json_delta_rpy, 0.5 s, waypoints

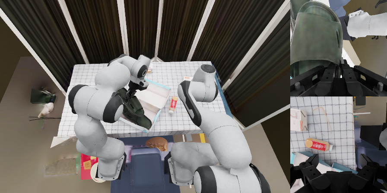R 326 -248 300, -2 2 -100, -100 -2 2, 85. L 346 158 221, -58 34 -74, -63 39 68, 6. Camera -158 24 1177, 50 1 -87, 6 -100 2

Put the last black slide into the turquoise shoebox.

{"left": {"position": {"x": -7.8, "y": -71.7, "z": 9.8}, "rotation": {"roll": 10.4, "pitch": -2.8, "yaw": 18.7}, "grip": 0.00}}
